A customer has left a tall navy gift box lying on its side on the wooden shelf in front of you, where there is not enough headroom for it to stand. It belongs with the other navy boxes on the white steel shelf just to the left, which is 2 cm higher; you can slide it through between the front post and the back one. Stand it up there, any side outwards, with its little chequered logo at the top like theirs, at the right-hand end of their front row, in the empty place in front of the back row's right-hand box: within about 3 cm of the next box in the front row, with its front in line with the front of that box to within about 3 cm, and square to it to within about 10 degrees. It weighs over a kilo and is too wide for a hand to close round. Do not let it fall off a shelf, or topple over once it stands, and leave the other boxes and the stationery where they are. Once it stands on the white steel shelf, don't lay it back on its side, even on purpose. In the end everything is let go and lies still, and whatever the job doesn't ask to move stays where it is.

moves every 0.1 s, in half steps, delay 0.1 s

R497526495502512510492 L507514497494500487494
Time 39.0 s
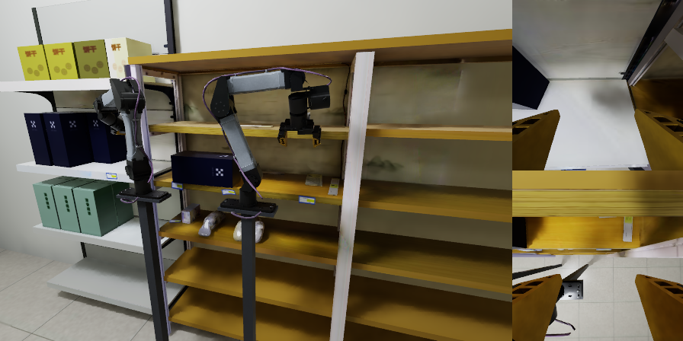C516 R541541484516588545596497471093 L338543589525554580596499472093

R493552491505522521492 L513530494490498474494
R487574492510532530486 L519542493483498463490
R487578494511538532490 L528548488481498453492
R488576502513540532485 L535546485480498448488
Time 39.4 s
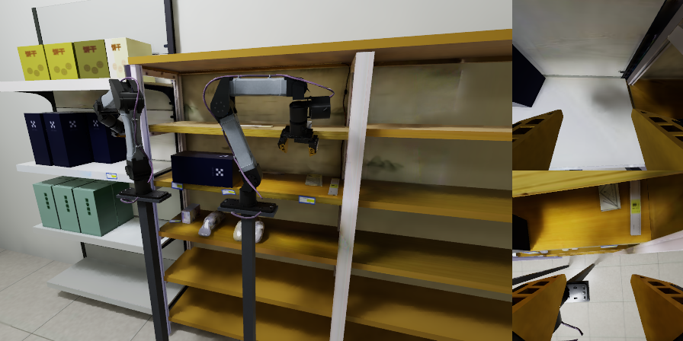C516 R539550483510588546593508464079 L338547589527556579596492473083

R486576510515540533490 L539542482480496444492
R484574522517538533483 L540536480480496444487
R483572532521536534488 L540534480481494442490
R491546529519528523494 L531522483485496453495
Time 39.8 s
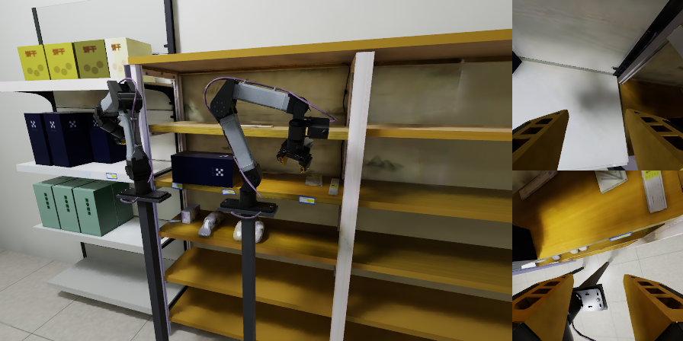C516 R534564483502588548582526449059 L342553588536556574593472476067

R488544537521526523486 L531520483485494453489
R483546548522524526486 L531518481485494453489
R479542547520520525493 L529516482486494457494
R476540553522518528484 L531516481485494455487
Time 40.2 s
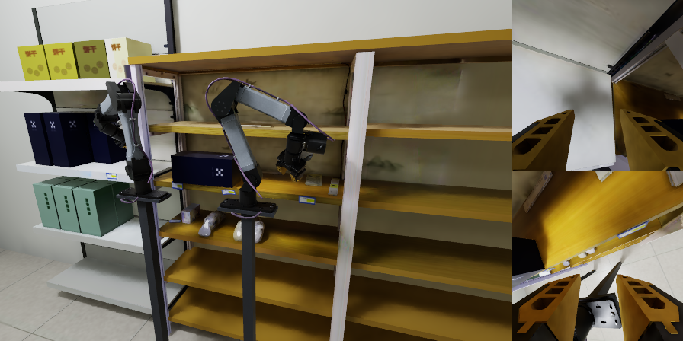C516 R531574487496585553571540442043 L344556586543555572588457480055

R477538559524518528484 L531514481485494453487
R472538561524516528492 L531514481485494455493
R466532566524514530483 L533514481485492453482
R465526569526512528483 L536510479485492453482
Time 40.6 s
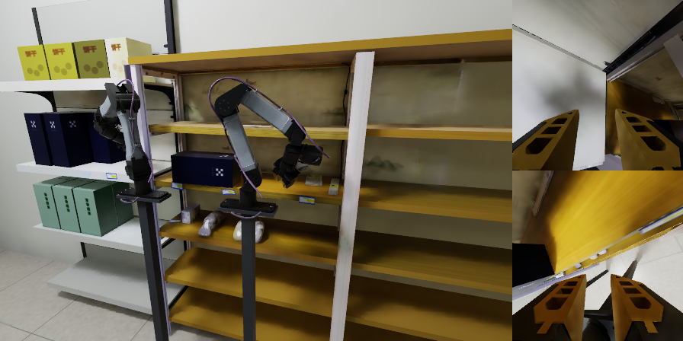C516 R525581495487579559562553442023 L346559585548553570582445485038

R461524571526512530491 L534508479485490453491
R455518572525508532500 L535508481485490453481
R452512576525504532500 L538508479483490453481
R452506574525502532500 L539506482485490453492
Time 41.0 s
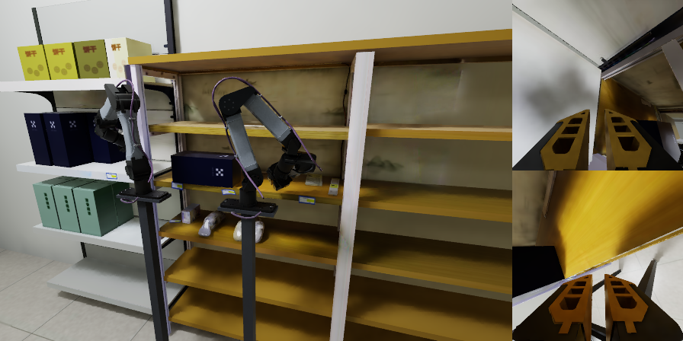C516 R518587503478573565555564446011 L349561583552551569575435491014

R447500571523500534500 L543504482485492453496
R443494570523496534500 L549504483483492453500
R446490564521494532500 L547500485485492455500
R440484560521492534500 L551500486485492455500
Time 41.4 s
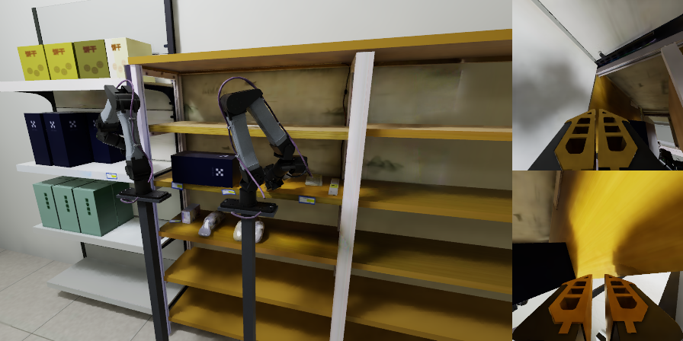C516 R507590513463563568547576455011 L354564580557547567563423501000

R434480559519488535500 L554498488485494455500
R439478551517488531500 L550494493490496460500
R436472547515486533500 L549490495490496462500
R439470541514486530500 L545490497490496462500
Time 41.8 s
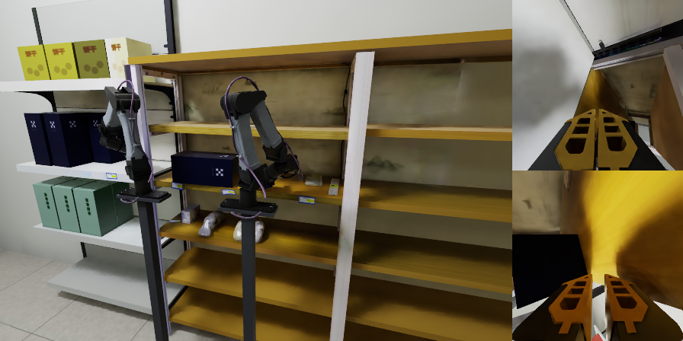C516 R496589521449554567541584464011 L360567578562543565549414510000

R438470535514482530500 L543490496489496464500
R458474526510490524500 L533484499494496471500
R465476519509492522500 L529484498496496473500
R465474515507490519500 L527484498496498475500
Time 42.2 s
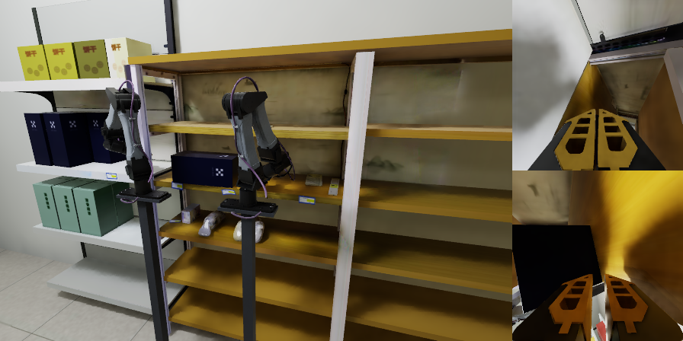C516 R488587525438547563536588470011 L364569577566540564539409517000

R464474513507488517500 L529484498497498477500
R468476511507490517500 L527484498497500479500
R472478510506492515500 L525484498497500479500
R474480508506492515500 L520482499499500482500
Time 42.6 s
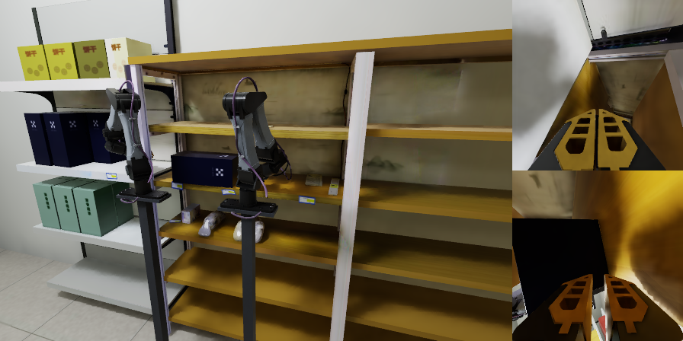C516 R484585526433543561533590472011 L366569577568538563533408520000

R475482506506492513500 L523482497499500482500
R475482504506492513500 L523486495497500479500
R475482504506492513500 L523486495497500479500
R481484503504492513500 L520484499499500482500
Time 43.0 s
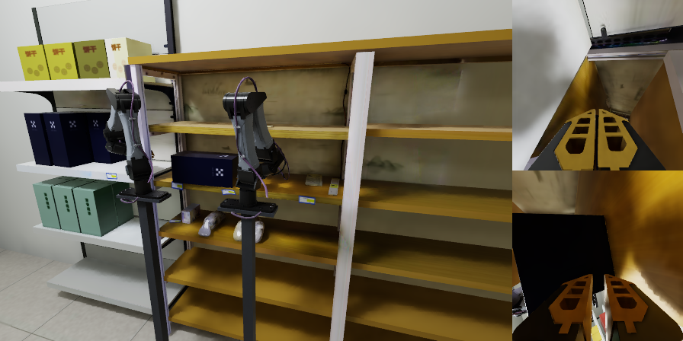C516 R481584527430541559531591474011 L367569577568537563530407521000

R488486502504494511500 L518486499498500484500
R492488501505496509500 L516486498498500486500
R491486503505496507500 L514486498500500486500
R491486503505496507500 L514486498500500486500
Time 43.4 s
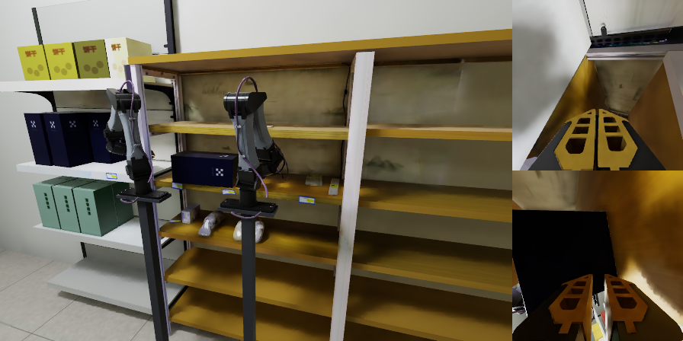C516 R480584527429540558530592474011 L368569577569536563529407522000

R491486503507496507500 L514484498500500488500
R493486503507496507500 L514486498500500488500
R493486503507496507500 L514486498502500488500
R492486501505496507500 L514484498502500488500
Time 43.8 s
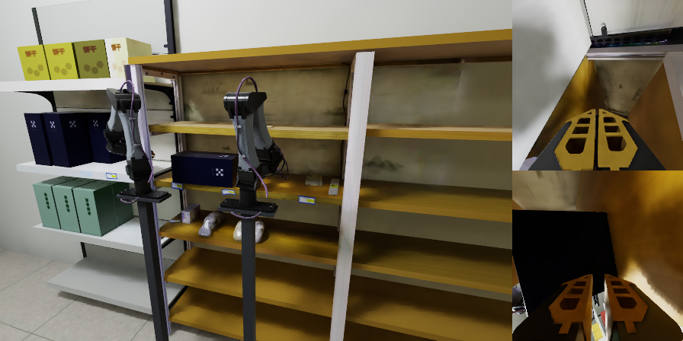C516 R480584528429540558530592474011 L368569577569536563528407523000

R492486501505496507500 L514484498502500488500
R494486501505498507500 L514482500502500488500
R494486501505496507500 L514482500502500488500
R494486501505496507500 L514482498502500488500
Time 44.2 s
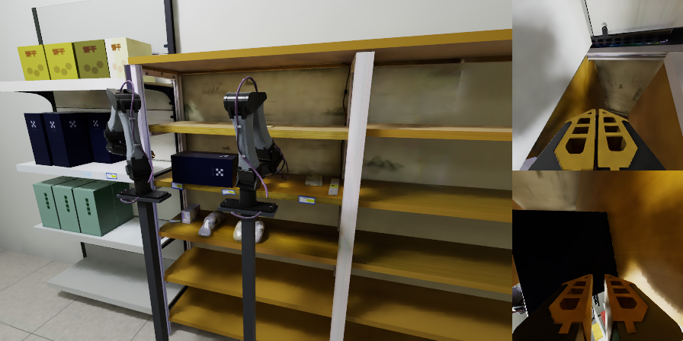C516 R480584528429539558530592474011 L368570577569536563528407523000

R492486501505496507500 L514482498502502488500
R492486501505496507500 L514482498502502488500
R494486501505496507500 L514482498502502488500
R494486501505496507500 L514482498502502488500
R494486501505496507500 L514482498502502488500
R494486501505496507500 L514482498502502488500
R494486501505496507500 L512484498502502490500
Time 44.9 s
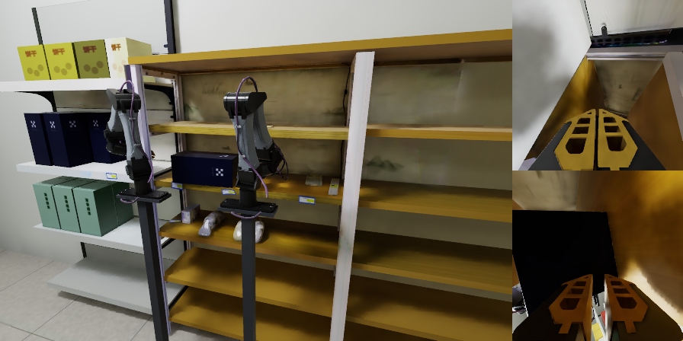C516 R480584528429539558530592474011 L368569577569535563527406523000

R494486501505496507500 L510488500501500492500
R494486501505496507500 L504490499
R494488501505498507500 L502494500
R496492501 L502494498
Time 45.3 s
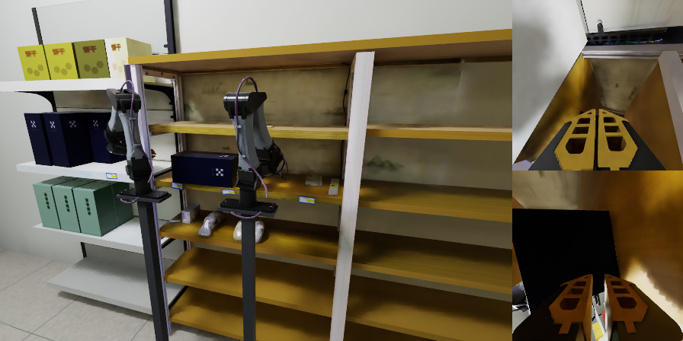C516 R479583527427538558528593475011 L369568577571532563524405522000

R498494502 L502496498
L502496498
L502496498
L502496498
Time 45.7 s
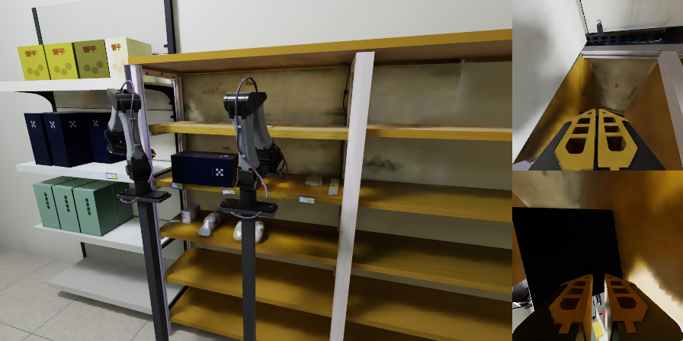C516 R479583528427536558527593476011 L369568577571532563524405522000

R474490514510498500500 L502496498
R447484526519494497500 L502496498
R451482527521496497500
R453476541522498499500
R448476551519500505500
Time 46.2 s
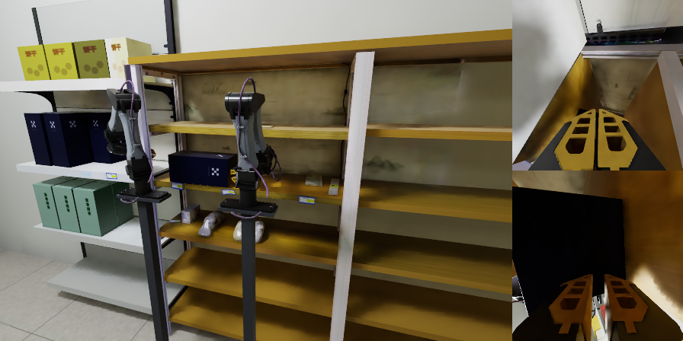C516 R471582528422532554527595483011 L369568577571532563524405522000

R455482544516500504500
R454474550518506503500
R452464559520512501500
R457466554520512499500
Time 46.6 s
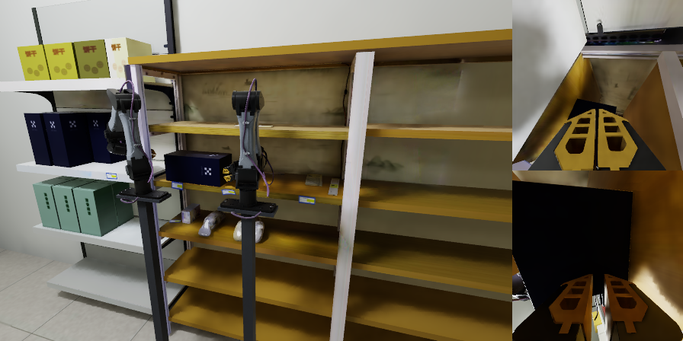C516 R461582531418529550524596485011 L369568577571532563523405522000

R453468557516516500500
R448472563514520502500
R456476560514520502500
R453474570514520502500
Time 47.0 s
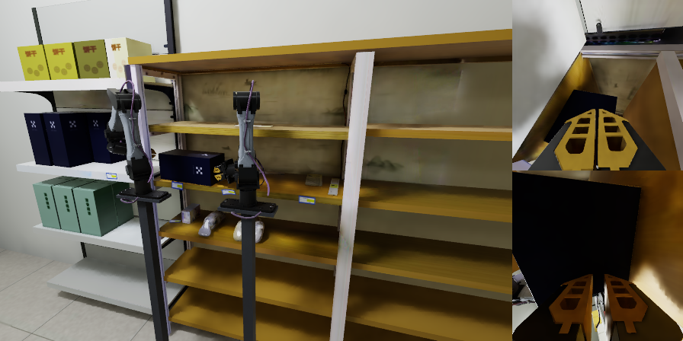C516 R452582533417528549524596486011 L370567577571532563523405522000

R450470577514522502500
R460468573516520502500
R482486550508518501500
R506504529498518498500
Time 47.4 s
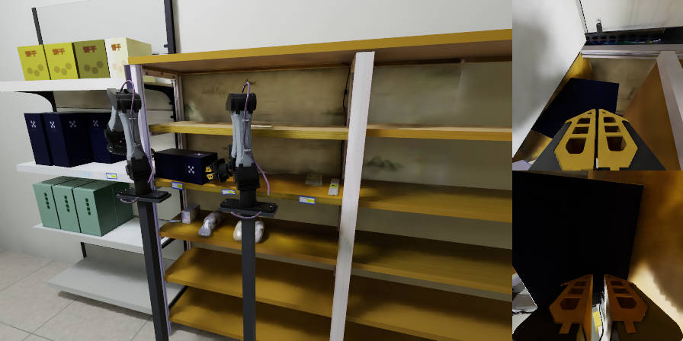C516 R442582537417529548524596485011 L370567577571532563523405522000

R520504525498518498500
R528500527501520496500
R531500537501528496500
R531500547501534496500
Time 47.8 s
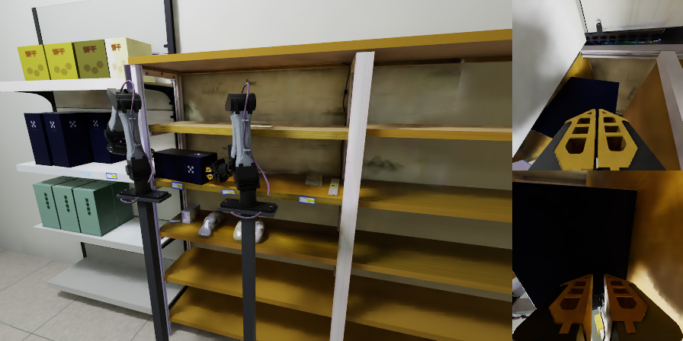C516 R442583539419530550524595482011 L370567577571532563523405522000

R530498555501540494500
R529496559501542494500
R526494555503536494500
R522490552505534497500
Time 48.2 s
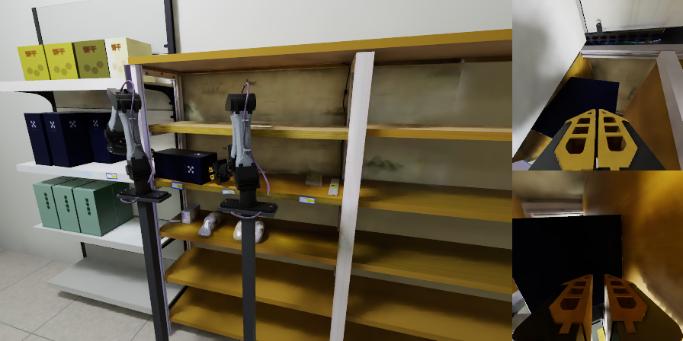C516 R445584542426533559523594477011 L370567577571532563523405522000

R520486552507532497500
R519486549507530497500
R518486551507530497500
R519486549507530497500
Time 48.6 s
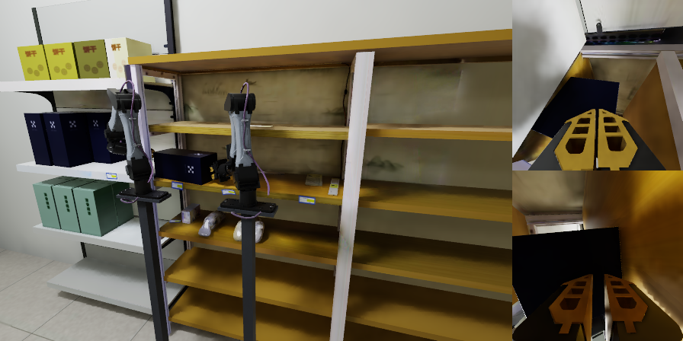C516 R446585546432534565522594474011 L370567577571532563523405522000

R519488547505530497500
R518490541505526497500
R517488537505522497500
R515486533507518497500
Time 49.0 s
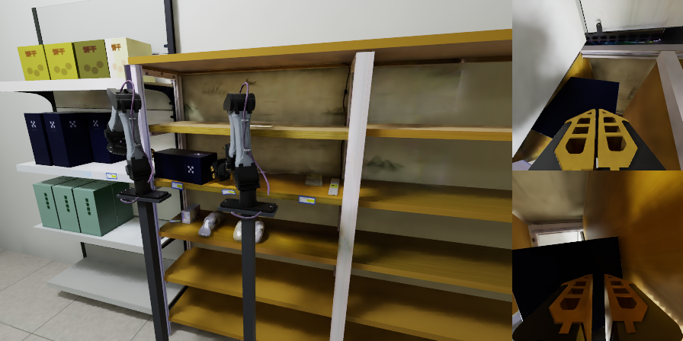C516 R447585548436535569521594472011 L370567577571532563523405522000

R514486530506516499500
R512484528508514499500
R510484528508514499500
R510484528508514499500
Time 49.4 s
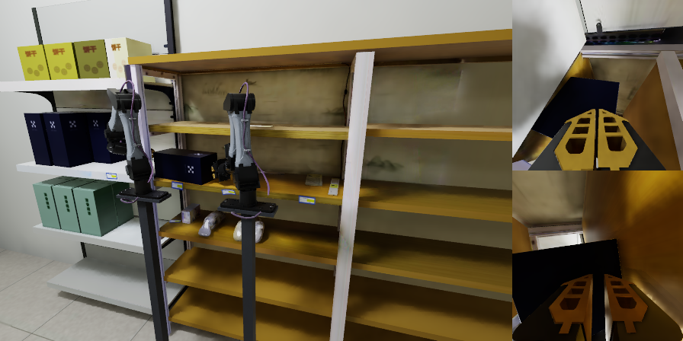C516 R447585549438536570521593471011 L370567577571532563523405522000

R510484528508512499500
R510484528508512499500
R510484528508512499500
R510484528508512499500
R510484528508512499500
R510484528508512499500
R510484528509512497500
R510484528509512497500
R510486524508512499500
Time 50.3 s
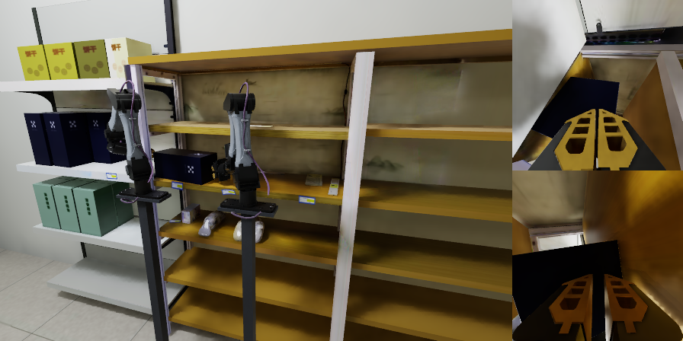C516 R448585549439536570521593471011 L370567577571532563523405522000

R509486522508510499500
R507486521506510499500
R507486519506510499500
R507486519506510499500
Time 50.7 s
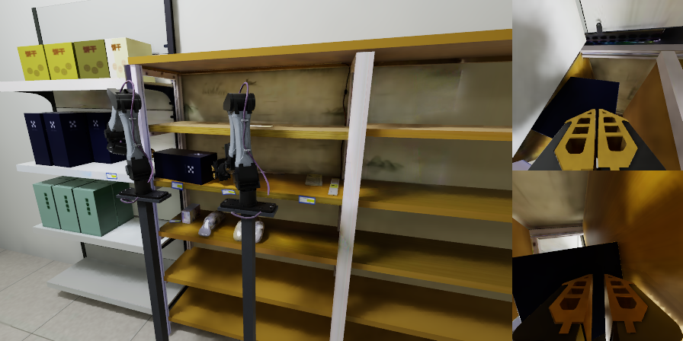C516 R448585550439535571521593471011 L370567577571532563523405522000

R507486519506508499500
R505486517506508499500
R505486517506508499500
R507488517506508499500
R505488517506508499500
R505488517506508499500
R501488504506508499500 L519504497500506502500
R496488489506508499500 L536506491500512500500
R473468494514502504500 L547506485495514495500
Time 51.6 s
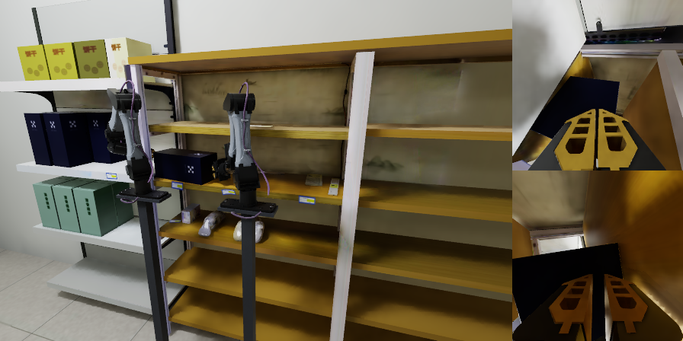C516 R448585550441536572521593471011 L371567577572532562523405522000

R454444499523494512500 L546502479492510489500
R457436505526492514500 L531500481492506489500
R445422502530484519500 L540496476487506482500
R430410497533476521500 L553492470482506475500
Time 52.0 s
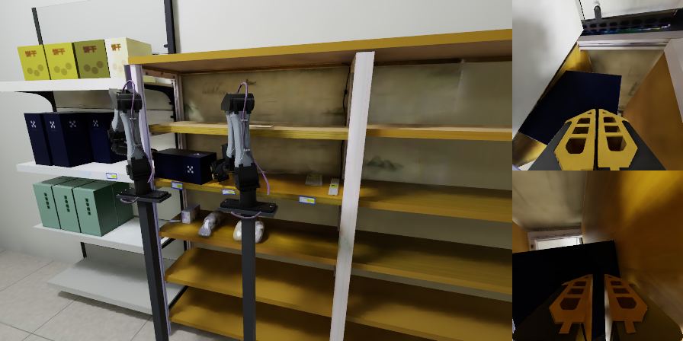C516 R447586549443537574522593470011 L374568576574532559524405521000

R422404494535472524500 L558486466480508471500
R416398491536468526500 L564480463477508468500
R416398491536466526500 L564468463477508466500
R417398489536466526500 L567456462479508468500
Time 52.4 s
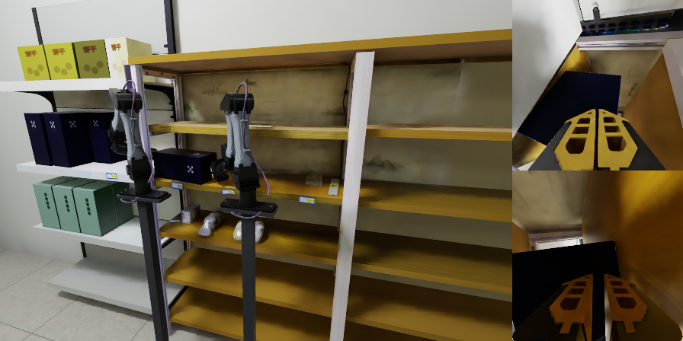C516 R447586549445537575521593470010 L374567576574531560524405520000

R417398489536464526500 L569446462479508466500
R419400490537464524500 L568442464477510466500
R412402497535466524500 L554454466477510468500
R407404502535466524500 L539466470474510472500
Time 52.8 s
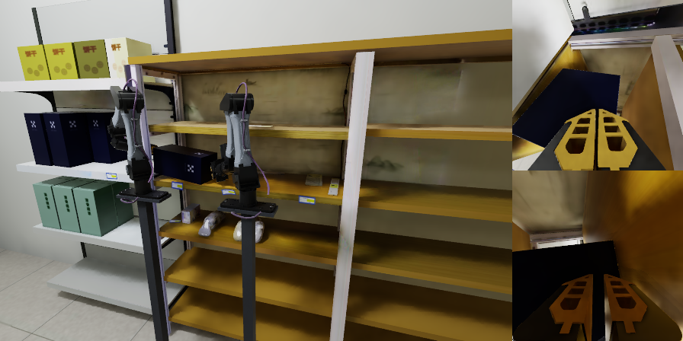C516 R446585549445536575520593470010 L376561575573531561524405519000

R393404510535466526500 L519478469475508476500
R384406519535466526500 L503488466473506476500
R392404518535466526500 L509498467473504476500
R394404520533470525500 L507504465471504475500
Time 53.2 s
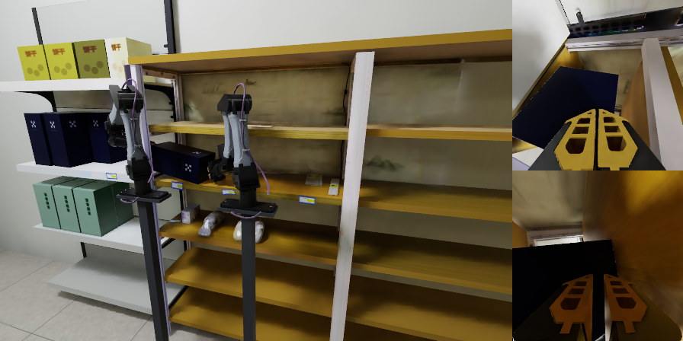C516 R442586550444536574520593470010 L372558575573531561525405518000

R393404524533472525500 L506502462471504475500
R382404532533472525500 L489510468471502475500
R393404524533472525500 L503510470471502475500
R393404524533474525500 L502514472471504477500
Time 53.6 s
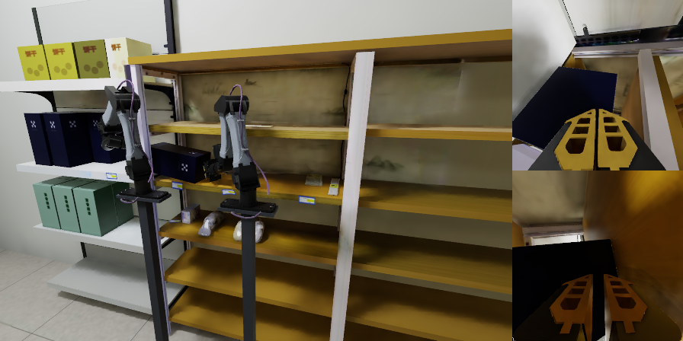C516 R437586553443535574520593471010 L366558574571530563525405518000

R387404523533476525500 L493516481474504482500
R392404520531476525500 L499516482472504482500
R388404519530476527500 L488522488474504484500
R386404517528478527500 L490514488472504482500
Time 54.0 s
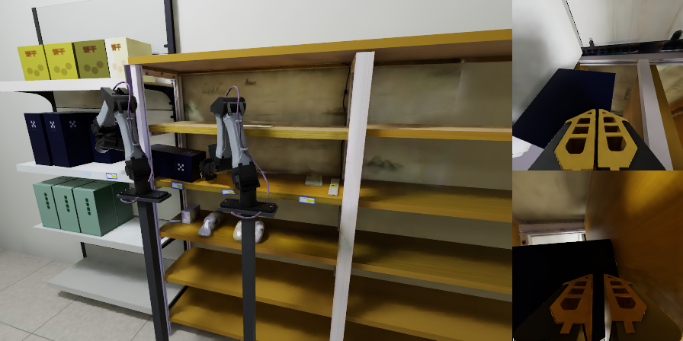C516 R431586557442534574520594473010 L359559575568531566526405518000

R393406514528476527500 L498512490472506482500
R387408511528478527500 L494510487472504482500
R393414514527484524500 L485512490474504484500
R394420520525488522500 L474512496476502486500
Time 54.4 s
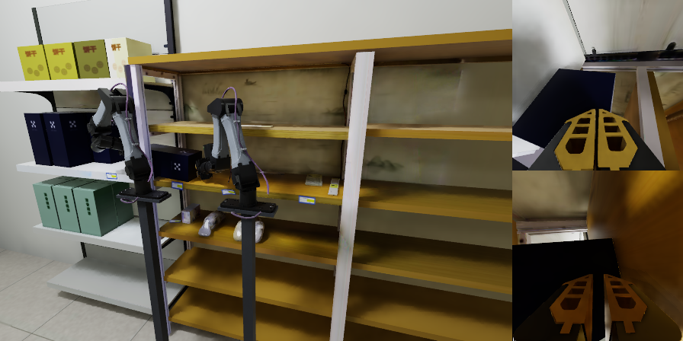C516 R425585560442533575519595474010 L352559577566532567526405519000

R404422518523488522500 L479512495478502486500
R433434514520492517500 L483514491480504487500
R454444511516494515500 L487516490482504487500
R468452511514498512500 L485518492483504489500
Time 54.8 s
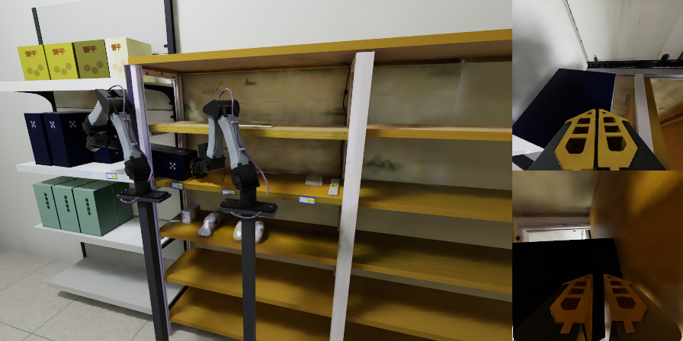C516 R419584562443531576518595475010 L346558579565533568527406521000

R474458512513500510500 L481518493485502492500
R478462513511500510500 L478518497488502496500
R481466515511502508500 L476520496490502497500
R485470516509504507500 L474522496490502498500
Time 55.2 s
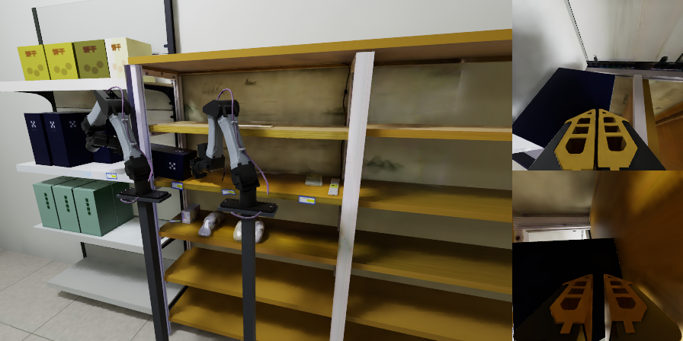C516 R419584562443531576518595475010 L345558580567533566525406522000

R491474517509506505500 L472522496492500499500
R493478517508506503500 L470522495492500499500
R493478517508506503500 L475522494490500497500
R493478517507506505500 L481522493490500497500
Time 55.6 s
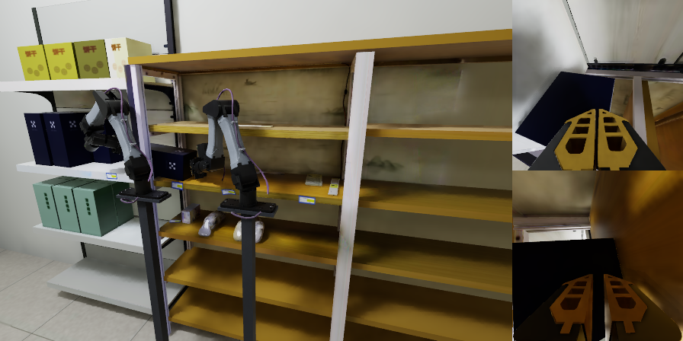C516 R419584562443531576518595475010 L343558580567533567526406521000

R493478517507506505500 L487524490490500497500
R491478517507506505500 L489522490490500497500
R491478517507506505500 L487522490490500497500
R491478517508504503500 L487522490490500497500
R492478515508504503500 L489524490490500497500
R492478515508504503500 L489524490490500497500
R494478515507506505500 L489522490490500497500
R493478517507506505500 L489522490490500497500
R494478515508506503500 L487522490490500497500
R492478515508504503500 L489522490490500497500
R492478515508504503500 L489524490490500497500
R492478515508504503500 L489522490490500497500
R492478515508504503500 L487522490490500497500
R492478515507504505500 L489524490490500497500
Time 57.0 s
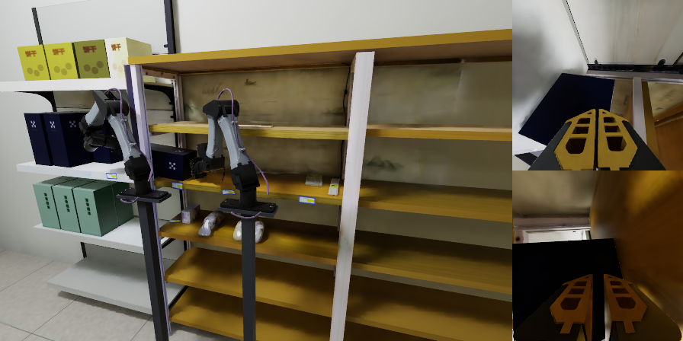C516 R419584563443531576518595474010 L342558581566533567526406521000

R492478513507504505500 L489522490490500497500
R492478513507504505500 L489522490490500497500
R492478513507504505500 L489524490490500497500
R492478513507502505500 L489522490490500497500
R492478511507502505500 L489522490490500497500
R492478511507502505500 L489524490490500497500
R492478511507504505500 L489524490490500497500
R492478513507504505500 L489522490490500497500
R492480511507504505500 L489524490490500497500
R472472510511498508500 L460526498493496503500
R452464509515496510500 L430528507498492510500
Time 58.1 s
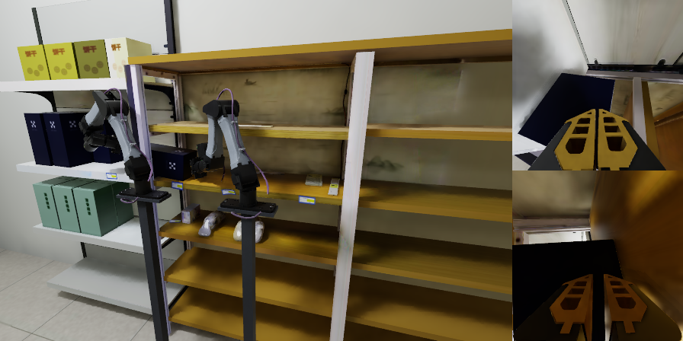C516 R419584563444531577518595474010 L342558581566533567526406521000

R434458508516492513500 L405532516503488517500
R437458502516490515500 L419534512502490512500
R437456502516490515500 L419538516504490515500
R437456504516490515500 L412538521505490519500
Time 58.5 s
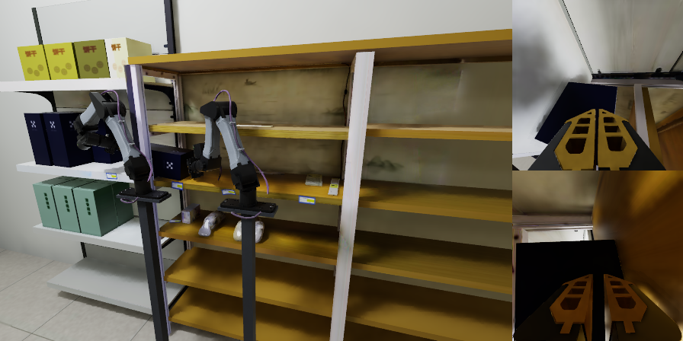C516 R414584564444529577518596476010 L332558583561535571532407518000

R432454510516492515500 L397538527509490524500
R441456505516492515500 L416536517505490519500
R437454502514490514500 L417540524507494521514
R435460502512490514500 L416542532508496526506
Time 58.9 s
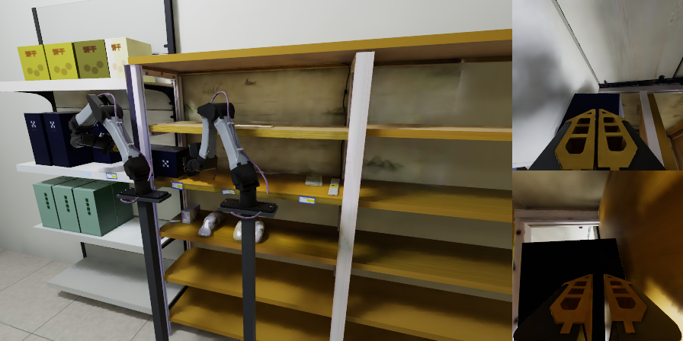C516 R409581567443525578515597480010 L322559587555536575541410513000

R439472503511490510500 L416544534510496528500
R434472506511490510500 L415548538511498532500
R428474505511490510500 L412550545513500536505
R441480503511492510500 L423546539509500532505
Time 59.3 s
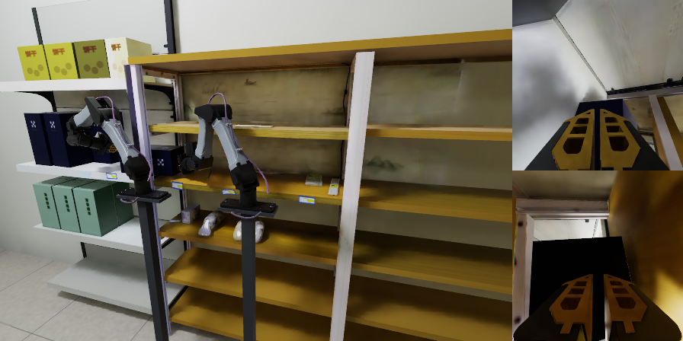C516 R401578569440520578512598484010 L312561592550537579553416506003

R428484505511490510500 L427552541511502536510
R418488508511490510500 L426556545512502542508
R409490510513488510500 L429566554514508551514
R410492504513486510500 L441578558516512553510
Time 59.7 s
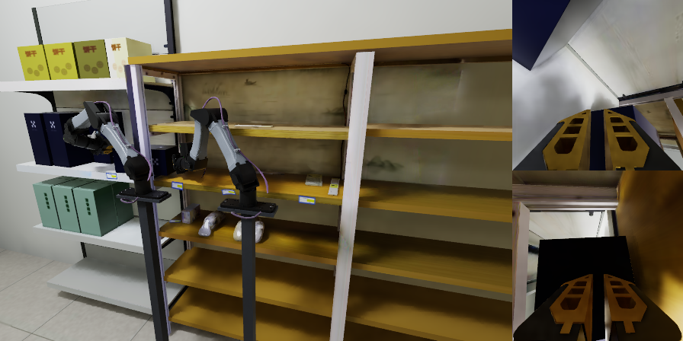C516 R394577571439515577509599487010 L304563597545538581564423500012

R418498504511488508500 L458580550516516555513
R426502507511490508500 L468578540518518555508
R445502500509492505500 L472560526513512545500
R474514496504496499500 L472552522513512545507
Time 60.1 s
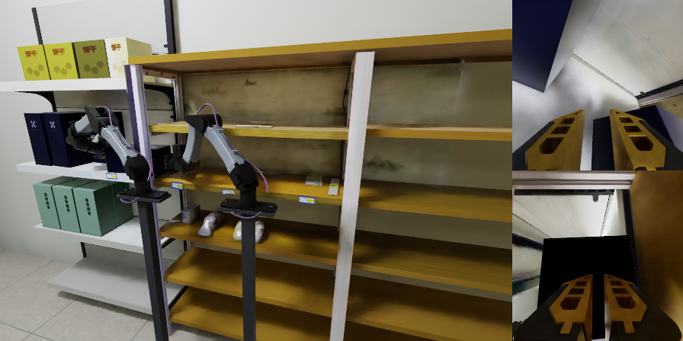C516 R381577575435508576504600493010 L300571604543540581580441487029

R497524493499500494500 L475554518514514543507
R501526496499500492500 L479556515511512536500
R507522495502500490500 L483560516512514540506
R513520494506498489500 L485558518513516545506
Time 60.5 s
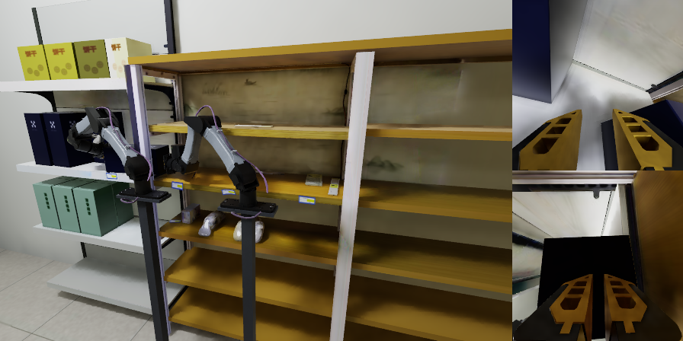C516 R380577575435508576504600493010 L299572606541540582587456477036

R513514494513496484515 L487558516515518547509
R513508496519494479515 L492560513512518542506
R512500498523494479508 L493564509510516538500
R510490500527492480515 L491564505504510525500
